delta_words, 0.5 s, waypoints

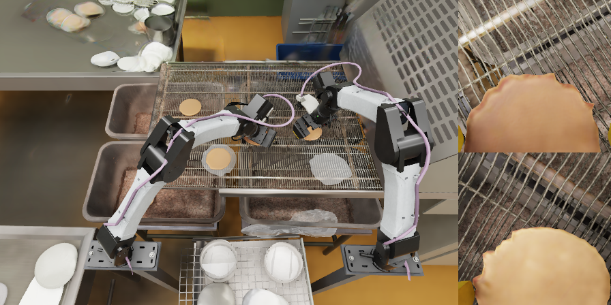R 276 825 613, -14 96 22, 83 0 55, 93. L 81 824 591, 27 85 46, 86 1 -51, 93. Camera 845, -2 85 52, 100 2 0

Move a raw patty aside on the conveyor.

R right 2 down 8 near 7 tipnear 1 open 1 L left 5 down 9 near 3 tipnear 1 tipleft 1 open 1
